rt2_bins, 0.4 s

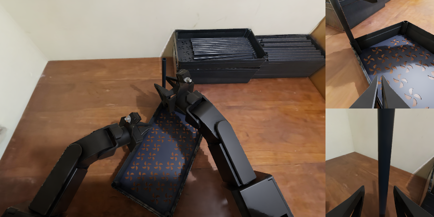R 531 26 163, 76 65 -9, 65 -76 0, 46. L 420 75 57, 49 -75 -45, -85 -53 -4, 6. Base. Camera 221 28 537, 49 0 -87, -1 -100 0

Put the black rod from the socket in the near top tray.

0 128 126 125 128 129 128 255 128 128 128 128 128 128 241 128 128 128
